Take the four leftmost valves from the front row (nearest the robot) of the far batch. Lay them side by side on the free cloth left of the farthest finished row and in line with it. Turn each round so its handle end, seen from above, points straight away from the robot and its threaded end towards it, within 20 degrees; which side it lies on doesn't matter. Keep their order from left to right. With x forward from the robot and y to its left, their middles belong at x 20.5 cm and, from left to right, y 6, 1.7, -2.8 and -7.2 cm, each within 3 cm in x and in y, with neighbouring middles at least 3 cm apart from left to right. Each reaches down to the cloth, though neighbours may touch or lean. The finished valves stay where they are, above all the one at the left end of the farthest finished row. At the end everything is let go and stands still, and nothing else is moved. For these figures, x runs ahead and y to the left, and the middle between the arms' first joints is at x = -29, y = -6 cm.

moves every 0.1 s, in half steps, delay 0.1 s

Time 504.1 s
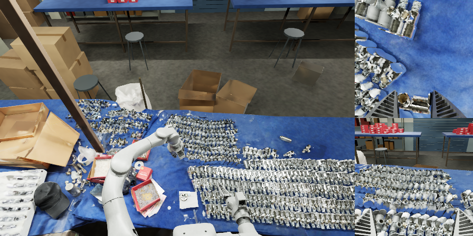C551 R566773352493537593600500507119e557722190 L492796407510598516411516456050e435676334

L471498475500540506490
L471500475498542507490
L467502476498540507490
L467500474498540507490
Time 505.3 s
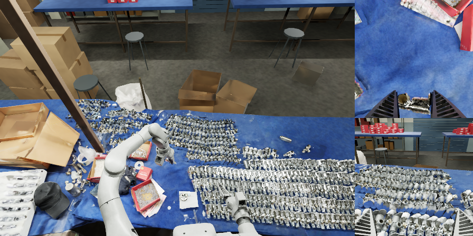C551 R566773352493537593600500507119e557722190 L474795393506600506409503540050e431672332

L471506464491538504490
L473508463491538504490
L475510462489538504490e505480496
L478508465488540502490e516464496
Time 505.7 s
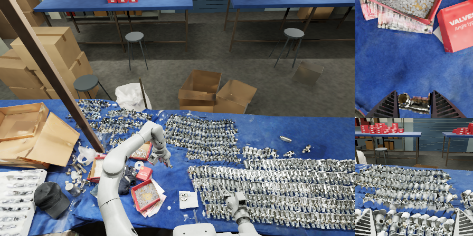C551 R566773352493537593600500507119e557722190 L468796388504600500423503563050e429672331

L487492483494542500490
L492492486496542500490
L491502486494540500490
L494510489493540498490e528476500
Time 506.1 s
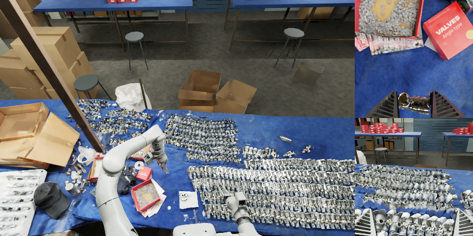C551 R566773352493537593600500507119e557722190 L464797383502600494444506583050e432667331

L497516493493540498490e529484502
L502522499495542498490
L501536497495542498490
L501544497493536498490
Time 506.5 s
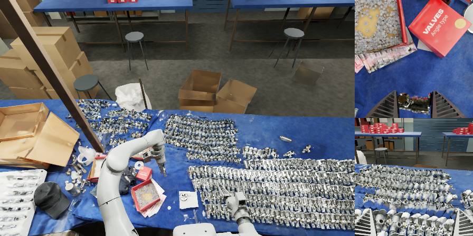C551 R566773352493537593600500507119e557722190 L462801382501599489470511595049e436666331

L502546495493530498490
L500540496493526498490
L498524494496514500490e526510505
L499520496e525504503
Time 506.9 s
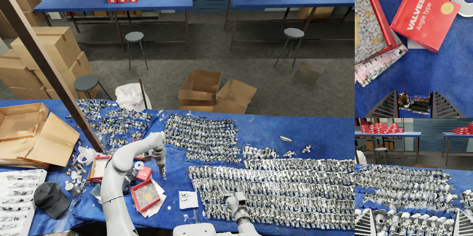C551 R566773352493537593600500507119e557722190 L462809381500599484489515598049e440671333

L502516506
L500516504
L497518499
L497514497
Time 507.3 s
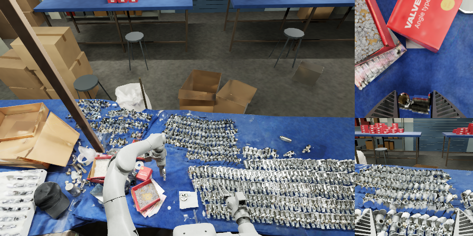C551 R566773352493537593600500507119e557722190 L463811382500599485491515598049e442672334

L497514497
L497516499e520504503
L497516499e522504502
L500506506
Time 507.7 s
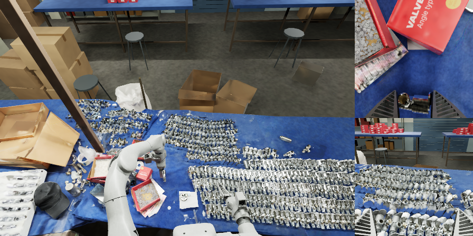C551 R566773352493537593600500507119e557722190 L462814381500599484490516598049e444673334

L500504504
L496504501
L497504499500500500522
L497504499500500500522
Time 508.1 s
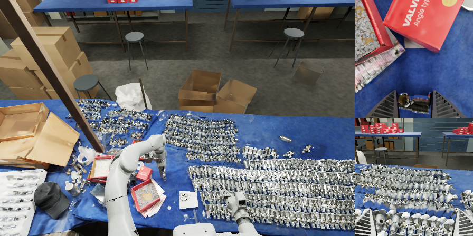C551 R566773352493537593600500507119e557722190 L463815382500599485491515598051e445673334

L497504499498500501517e509502501
L497504497e511502500
hold
hold
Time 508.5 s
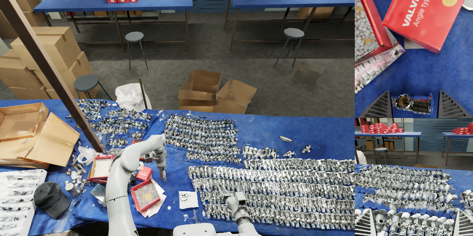C551 R566773352493537593600500507119e557722190 L463815381500599484491516598069e446674334

hold
hold
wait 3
L501478502504482500500
L501456502508466504500
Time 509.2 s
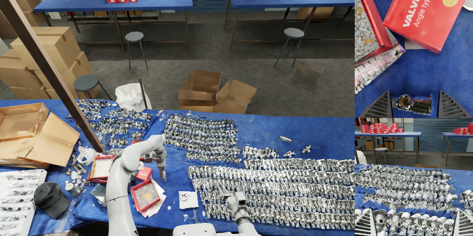C551 R566773352493537593600500507119e557722190 L463815381500599484489516598069e446673334

L496444508508460505500
L499444509508460505500
L502452510510460503500
L504460511510462503500
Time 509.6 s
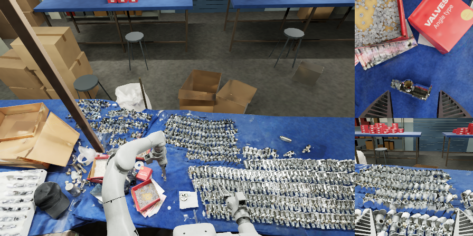C551 R566773352493537593600500507119e557722190 L465805382502599490462510592069e443665332

L505474513508460504500
L509484514507460502500
L510496515506460500500
L512504515504460500500
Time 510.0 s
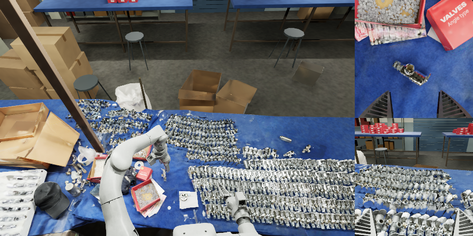C551 R566773352493537593600500507119e557722190 L469799386504600497438505578069e440663331

L515506518504460500500e515512505
L518506519504462500500e518506504
L524500529508462499500
L526500531508462499500
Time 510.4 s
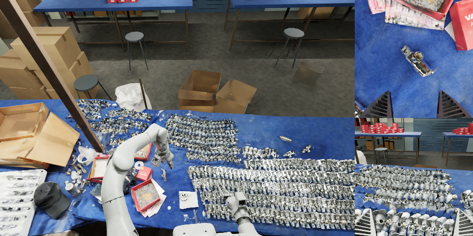C551 R566773352493537593600500507119e557722190 L474799389506600502418504557069e442665332

L528504528506462498500
L530504529505462496500
L530504529505462496500
L530504529505460496500
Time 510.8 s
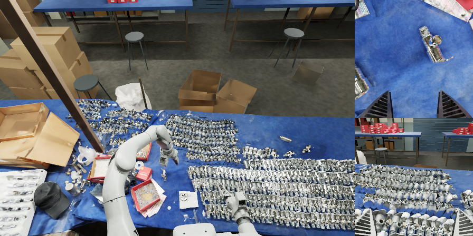C551 R566773352493537593600500507119e557722190 L482799395508599508405505531069e444666333

L531506527505460496500
L533506524503462497500
L534506521502462495500
L535506525502462493500
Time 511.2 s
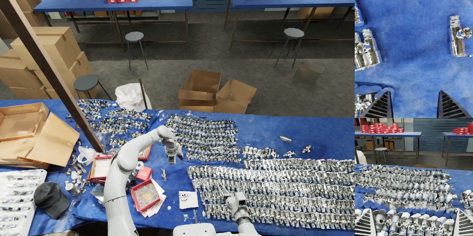C551 R566773352493537593600500507119e557722190 L489799401509599513400509503069e445668333

L534506523502462493500
L532506522502462493500e500520504
L533506520500462494500e498522505
L529510515497460493500
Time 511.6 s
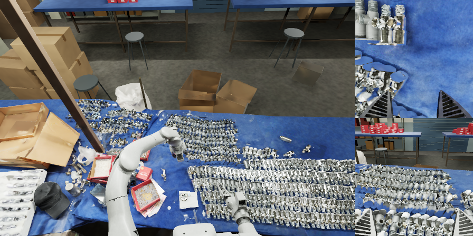C551 R566773352493537593600500507119e557722190 L497798407510598518404515475069e446670334

L525510516499460492500
L525506516499462492500
L526506512497462493500
L525508510495462493500
